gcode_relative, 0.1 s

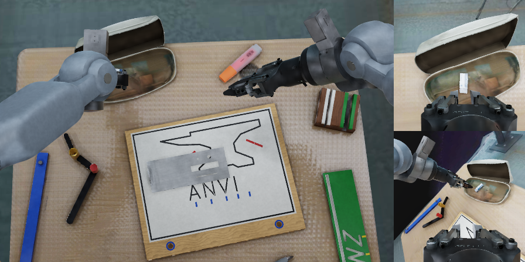R 519 -33 220, 3 77 -64, 67 -49 -56, 22. L 611 216 61, 34 -3 -94, -9 -100 0, 23. Camera 110 50 1324, 28 -1 -96, -4 -100 0

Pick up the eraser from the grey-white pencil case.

T1 G91 G1 X0.0 Y0.0 Z0.0 A0.0 B0.0 C0.0 S23.8
T2 G91 G1 X1.6 Y0.6 Z-5.8 A0.0 B0.0 C0.0 S23.6
